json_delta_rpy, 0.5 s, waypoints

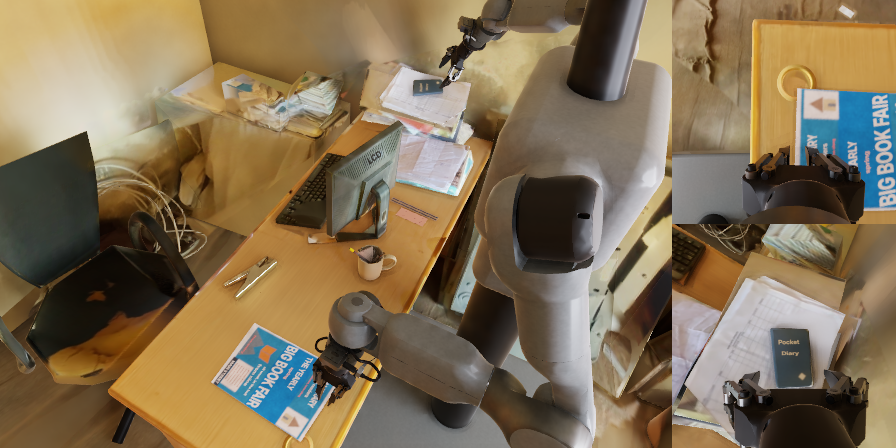R 424 -782 235, 48 -13 -87, 40 -85 35, 89. L 257 325 26, 11 24 -96, 99 -2 10, 24. Camera 34 668 1024, 34 -60 -72, -87 -49 0

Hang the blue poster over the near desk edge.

{"right": {"position": {"x": 33.3, "y": -2.9, "z": -38.4}, "rotation": {"roll": 2.2, "pitch": 2.8, "yaw": -0.2}}, "left": {"position": {"x": 0.7, "y": 2.0, "z": -16.1}, "rotation": {"roll": 0.4, "pitch": 0.0, "yaw": -0.4}, "grip": 0.25}}
